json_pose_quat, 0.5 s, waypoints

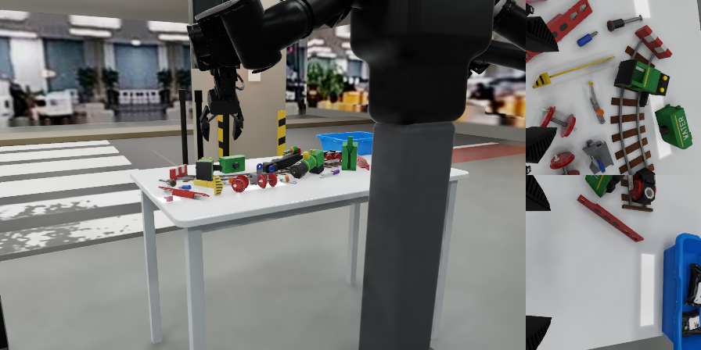R 341 -431 195, 58 8 -81, 6 -100 -6, 99. L 368 386 184, 54 -13 -83, -22 -98 1, 76. Camera -729 828 344, 86 -46 -23, -47 -88 0
{"right": {"position": [0.341, -0.431, 0.195], "rotation": [0.036, -0.952, -0.018, -0.303], "gripper": 0.099}, "left": {"position": [0.368, 0.386, 0.184], "rotation": [0.038, 0.952, -0.104, 0.287], "gripper": 0.076}}

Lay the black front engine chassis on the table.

{"left": {"position": [0.451, 0.244, 0.145], "rotation": [0.063, 0.893, -0.387, 0.221], "gripper": 0.048}}
